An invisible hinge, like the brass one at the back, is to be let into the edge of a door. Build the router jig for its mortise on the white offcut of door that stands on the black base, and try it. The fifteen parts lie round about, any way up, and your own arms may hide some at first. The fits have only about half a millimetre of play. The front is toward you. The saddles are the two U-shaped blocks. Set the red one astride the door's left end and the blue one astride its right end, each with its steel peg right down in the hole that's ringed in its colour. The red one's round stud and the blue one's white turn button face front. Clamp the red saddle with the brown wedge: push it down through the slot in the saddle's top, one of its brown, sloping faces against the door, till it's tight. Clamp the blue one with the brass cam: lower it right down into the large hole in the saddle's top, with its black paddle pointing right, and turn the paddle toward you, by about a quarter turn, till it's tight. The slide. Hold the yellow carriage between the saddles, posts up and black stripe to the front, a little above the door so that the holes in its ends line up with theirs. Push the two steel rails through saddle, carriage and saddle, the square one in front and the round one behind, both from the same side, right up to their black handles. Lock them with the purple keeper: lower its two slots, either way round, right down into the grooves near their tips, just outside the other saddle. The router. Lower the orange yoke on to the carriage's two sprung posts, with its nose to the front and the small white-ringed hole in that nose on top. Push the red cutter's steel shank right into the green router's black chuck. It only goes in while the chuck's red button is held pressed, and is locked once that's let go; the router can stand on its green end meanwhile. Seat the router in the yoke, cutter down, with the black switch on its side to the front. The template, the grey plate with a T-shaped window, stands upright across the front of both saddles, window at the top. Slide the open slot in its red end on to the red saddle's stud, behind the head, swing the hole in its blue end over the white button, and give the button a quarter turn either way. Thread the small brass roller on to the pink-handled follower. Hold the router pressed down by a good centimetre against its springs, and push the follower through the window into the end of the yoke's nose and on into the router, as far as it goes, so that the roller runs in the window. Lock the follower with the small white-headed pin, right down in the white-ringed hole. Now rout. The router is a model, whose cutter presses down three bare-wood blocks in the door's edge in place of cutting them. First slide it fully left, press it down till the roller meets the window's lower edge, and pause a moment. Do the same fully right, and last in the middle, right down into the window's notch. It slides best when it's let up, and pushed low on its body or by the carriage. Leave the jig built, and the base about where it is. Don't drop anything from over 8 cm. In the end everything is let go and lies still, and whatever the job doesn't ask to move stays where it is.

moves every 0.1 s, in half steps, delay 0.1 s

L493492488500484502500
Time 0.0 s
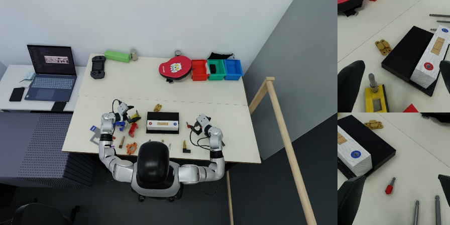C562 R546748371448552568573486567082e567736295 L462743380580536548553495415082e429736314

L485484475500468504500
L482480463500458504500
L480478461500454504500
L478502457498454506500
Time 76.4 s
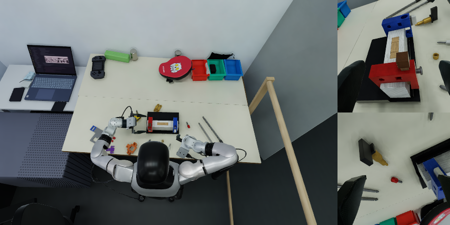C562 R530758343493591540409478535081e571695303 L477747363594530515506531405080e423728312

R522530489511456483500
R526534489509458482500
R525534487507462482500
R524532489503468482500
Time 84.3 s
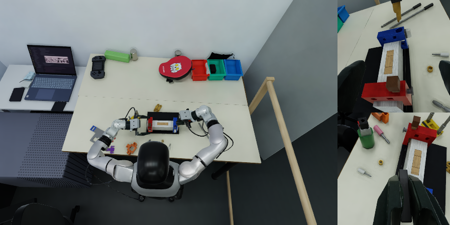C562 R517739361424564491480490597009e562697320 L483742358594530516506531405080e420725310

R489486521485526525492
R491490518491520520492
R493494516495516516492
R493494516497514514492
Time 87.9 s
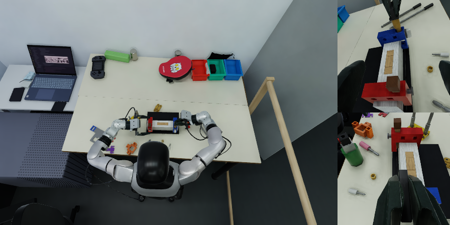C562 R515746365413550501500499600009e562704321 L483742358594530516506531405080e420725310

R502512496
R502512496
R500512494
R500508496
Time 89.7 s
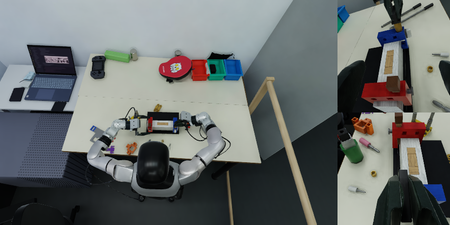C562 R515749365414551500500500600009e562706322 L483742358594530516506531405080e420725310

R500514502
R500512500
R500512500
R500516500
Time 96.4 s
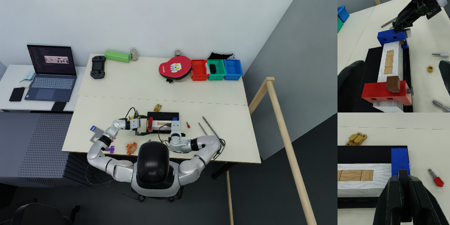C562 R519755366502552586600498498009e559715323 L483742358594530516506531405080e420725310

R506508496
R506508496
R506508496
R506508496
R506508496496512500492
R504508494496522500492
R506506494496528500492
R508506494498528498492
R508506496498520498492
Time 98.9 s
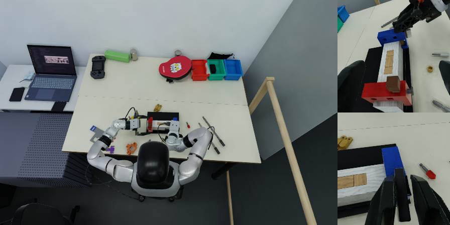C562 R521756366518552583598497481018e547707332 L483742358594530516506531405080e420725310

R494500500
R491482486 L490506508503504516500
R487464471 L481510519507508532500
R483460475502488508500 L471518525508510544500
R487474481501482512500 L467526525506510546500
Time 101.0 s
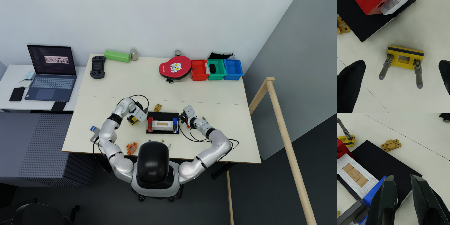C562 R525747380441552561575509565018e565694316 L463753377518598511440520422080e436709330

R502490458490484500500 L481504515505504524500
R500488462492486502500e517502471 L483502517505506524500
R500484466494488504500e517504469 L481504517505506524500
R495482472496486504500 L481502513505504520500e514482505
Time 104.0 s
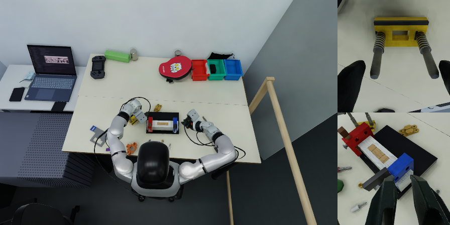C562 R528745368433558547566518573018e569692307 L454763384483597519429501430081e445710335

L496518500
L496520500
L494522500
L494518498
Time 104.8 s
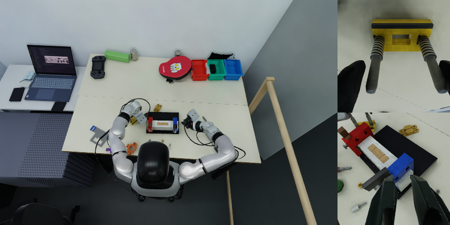C562 R528745368433558547566518573018e569692307 L453767385483597519429501430081e446712335

L498504496
L498504498
hold
hold
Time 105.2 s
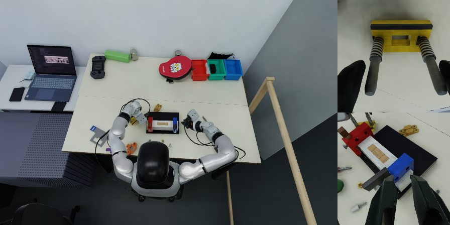C562 R528745368433558547566518573018e569692307 L453767385483597518429501430081e446712335

L500502498498502500460
L502500498498502500460
L502500500500502500460
L502500500500500500460
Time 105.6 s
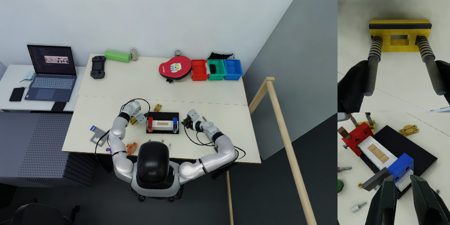C562 R528745368433558547566518573018e569692307 L453767385483597518429501430070e447712335

L502500500500500500460
hold
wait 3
R500502500500500500540 L502480500500504500490
R500500500500500500540 L502460500500508500490
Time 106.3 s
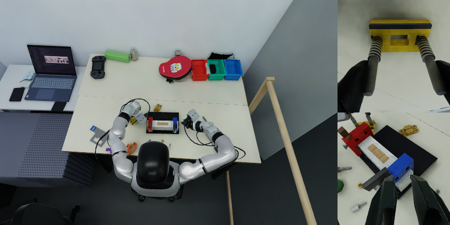C562 R528745368433558547566518573018e569692307 L453767385483597518429500430070e447712335

R500500500500500500540 L512434497500516500490
R500502500500500500531 L522416499504520498490
R500502500500500500519 L528424499504520496490
R500500500500500500507 L536428494502520496490
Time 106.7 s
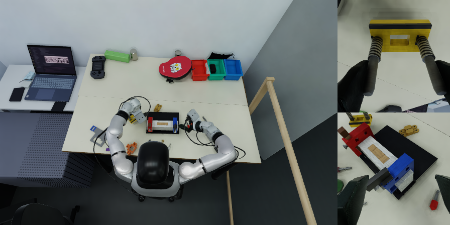C562 R528744368433557547566518573078e569692307 L454758384483597519422498437070e444707334

L540426492502520496490
L544418490502520496490
L550420488502520496490
L553422486502520496490
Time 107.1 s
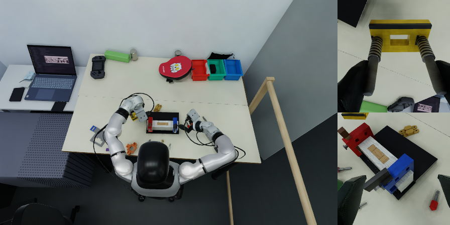C562 R528744368433557547566518573081e569692307 L459748382485597520416498446070e444702334

L559426485502522494490e520450493
L563432483502522494490e524448493
L563440479500522496490
Re506510496 L561452477500520496490
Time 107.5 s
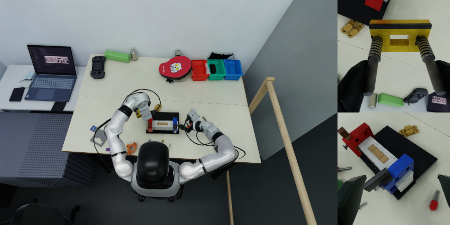C562 R528744368433557547566518573081e569693307 L470734379489597523409499460070e449693333

Re506510494 L569460477500524496490
L575466477502526496490
R498492504 L577472477502528494490e536472492
L565488481502526494490e530474491
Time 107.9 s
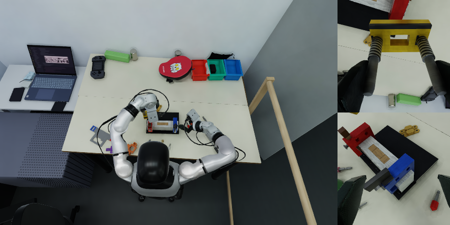C562 R527744368433557547566518573081e570694306 L482730375492597524403498474070e454690333

R502504498 L551506484500524496490
R502504498 L539520486500520498490
L532510491502516496490
L520512497502514496490
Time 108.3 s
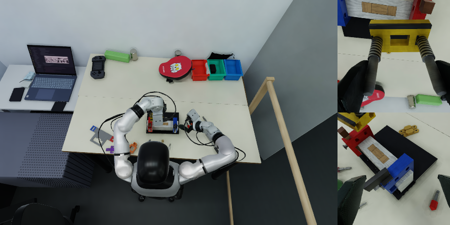C562 R528745368433557547566518573081e570694306 L491731371497597524401499490070e459688333

L510512502502510498490
L506512502502508498490e504492496
L506508504504508498490e504488496
L502506504504506498490
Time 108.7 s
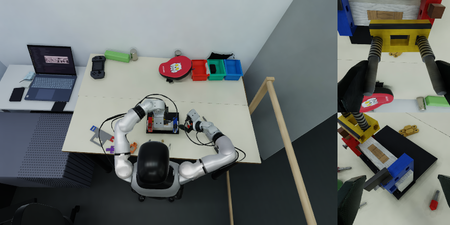C562 R528745368433557547566518573081e570694306 L493735371498597524400499497070e459688333

L506508502502506496490
L506506504502506496490
L500502506
L500496506
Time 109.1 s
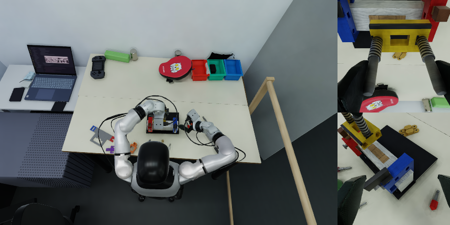C562 R528745368433557547566518573081e570694306 L494738370500597524400500502070e460688333

L500492506
L500490506
L500490506
L500490506
L500490506
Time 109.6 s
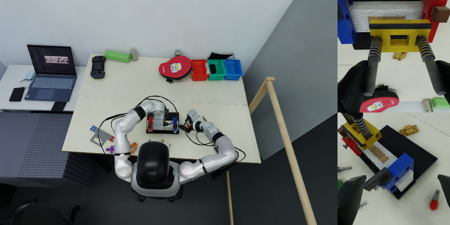C562 R528745368433557547566518573081e570694306 L494738370500597524400499503070e459688333

L502492504
L502492504
L502496502
hold
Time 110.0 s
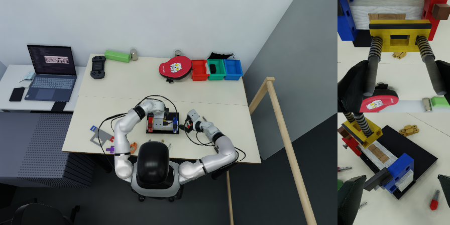C562 R528745368433557547566518573081e570694306 L494737370501597525400501502070e459688333

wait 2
L498518500
L496534500
L496532498
L494534498500502504490
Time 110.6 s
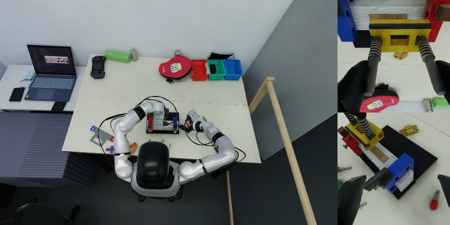C562 R528745368433557547566518573081e570694306 L494740371502597525400501502070e459689333

L494532500
L494534498
L496528498
L496526498
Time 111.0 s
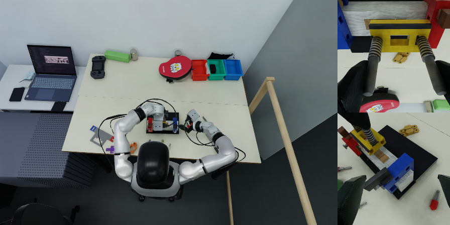C562 R528745368433557547566518573081e570694306 L494744371501597525400500503070e458691334

L496524500
L496524498
L494520498
L494518498
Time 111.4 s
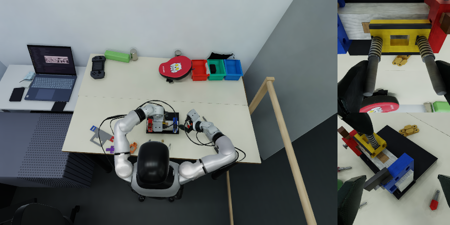C562 R528745368433557547566518573081e570694306 L494747371501597526400500503070e458692334

L494514498
L494510500
L496506498
L496506498
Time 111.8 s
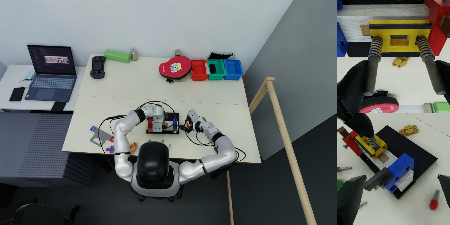C562 R528745368433557547566518573081e570694306 L493748371501597526400500503070e458692334

L496506498
L498506498
L498506498
L498504498
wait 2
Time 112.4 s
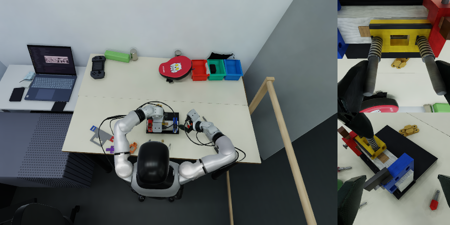C562 R528745368433557547566518573081e570694306 L493749370501597525400500503070e458692334

hold
hold
R518510493498504496500
R535520486494508490500
R557532477491510484500
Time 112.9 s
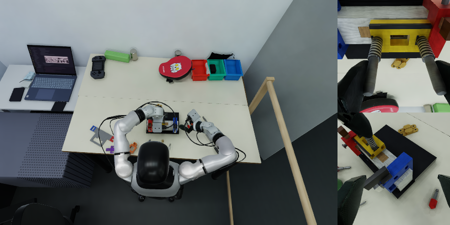C562 R529745367434558548567518572081e570694305 L493749370501597525400500503070e458692334

R565542473487512481500
R561538475489510482500
R561540473487510483500
R569542473487512483500
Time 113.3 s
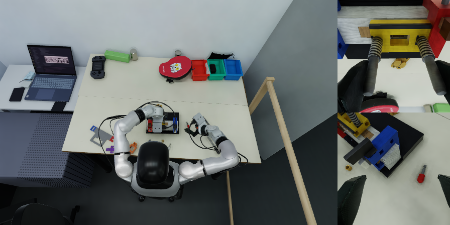C562 R540751363443567548573515566081e572694301 L493749370501597525400500503070e457692334

R575544471487512481500
R551530480491508486500
R551530480491508486500
R559536475489512484500
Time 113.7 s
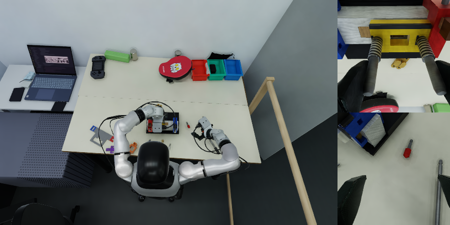C562 R550756359452574547578511561081e572694298 L493749370501597525400500503070e457692334

R575542471487514481500
R553530480491510486500
R555530480491510486500
R555532480491510486500
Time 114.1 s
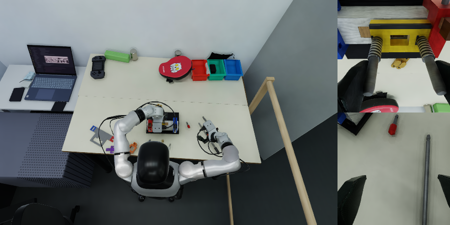C562 R560762355462580546583508555081e573695297 L493749370501597525400500503070e457692334

R559532479491510484500
R549526482491508486500
R533518486494506490500
R530516489496504492500
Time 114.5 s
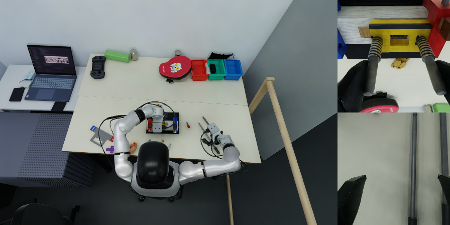C562 R568766352470585544586504551081e573695297 L493749370501597525400500503070e457692334

R527518487496504492500
R528516489496504492500
R522514491496504494500
R522514491496504494500
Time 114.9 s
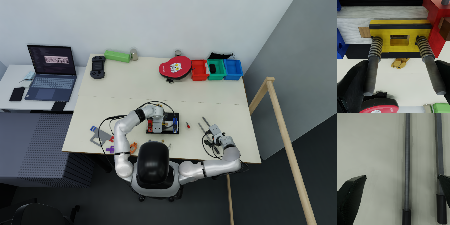C562 R572768351474586543587502549081e573696297 L493749370501597525400500503070e457692334

R520514489496504494500
R520512491496504494500
R518512491496504494500
R514510493
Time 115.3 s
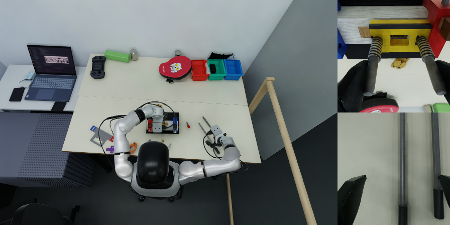C562 R574769350476588542588501548081e573696297 L493749370501597525400500503070e457692334

R510508494
R508506494
R506506494
R506506494
R506506494
R504504496
